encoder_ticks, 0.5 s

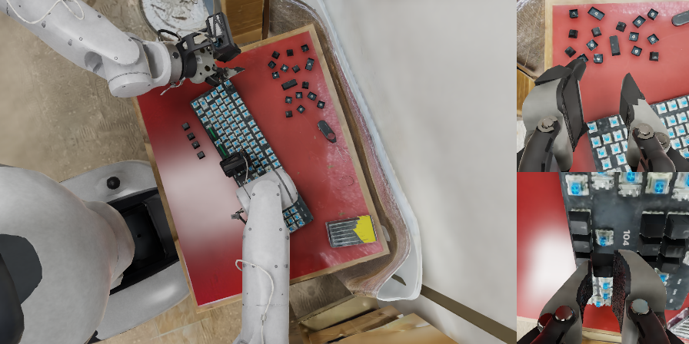R joints -11 -71 -5 -81 -22 -30 78, 393 -46 66, -4 0 -100, 99 12 -4, 14. L joints 32 -17 -13 -127 8 45 -12, 460 248 212, 82 -11 -57, -12 -99 1, 23. Camera 383 -48 1068, 3 7 -100, 92 -40 0
1926,1238,1994,1124,1794,1708,2933,14,2415,1853,1900,602,2144,2565,1910,23

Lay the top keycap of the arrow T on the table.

1921,1230,1985,1081,1797,1759,2947,2,2415,1853,1900,602,2144,2565,1910,23
